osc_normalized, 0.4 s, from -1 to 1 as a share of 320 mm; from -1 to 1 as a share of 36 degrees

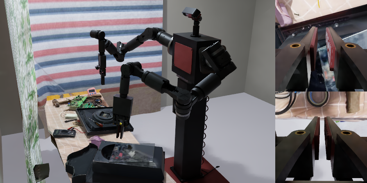R 447 -438 153, 1 0 -100, -2 -100 0, 6. L 545 326 110, 11 -1 -99, -80 59 -9, 12. Camera 936 1676 867, -32 -88 -34, -94 34 0

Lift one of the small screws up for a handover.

[0.000, 0.000, 0.000, 0.000, 0.000, 0.000, 0.80, 0.067, -0.196, -0.230, 0.061, -0.050, -0.416, 0.69]
